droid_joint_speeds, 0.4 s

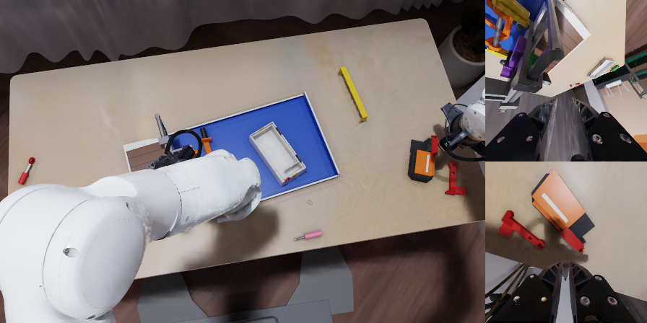R joints -8 -30 -23 -53 -13 -25 53, 469 -553 64, 10 -18 -98, 90 43 1, 9. L joints -37 -95 60 -103 -28 43 -60, 432 182 209, 35 66 -67, -80 58 15, 22. Camera 172 15 999, 31 -4 -95, -14 -99 0

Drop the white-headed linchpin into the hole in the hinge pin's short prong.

[0.05, 0.00, 0.12, -0.14, 0.43, 0.01, 0.30, 1.00, 0.00, 0.00, 0.00, 0.00, 0.00, 0.00, 0.00, 0.75]
